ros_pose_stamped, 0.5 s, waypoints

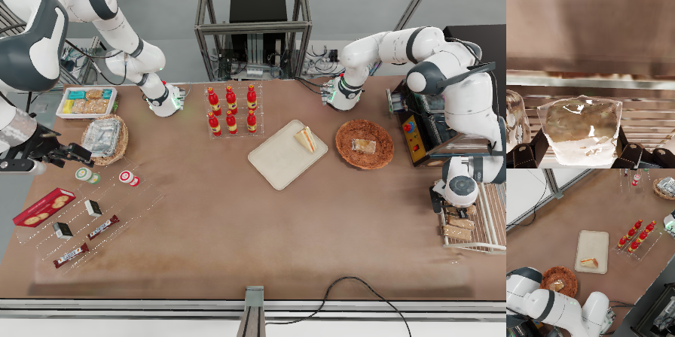R 638 429 42, 6 60 -80, -99 10 1, 72. Camera 843 -492 1067, -37 -3 -93, 0 100 -3
pose: {position: {x: 0.6381, y: 0.4292, z: 0.0421}, orientation: {x: -0.633, y: 0.705, z: 0.216, w: 0.235}}
gripper: {position: 0.0721}

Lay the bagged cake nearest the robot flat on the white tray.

pose: {position: {x: 0.6381, y: 0.4292, z: 0.0441}, orientation: {x: -0.630, y: 0.706, z: 0.218, w: 0.238}}
gripper: {position: 0.0644}
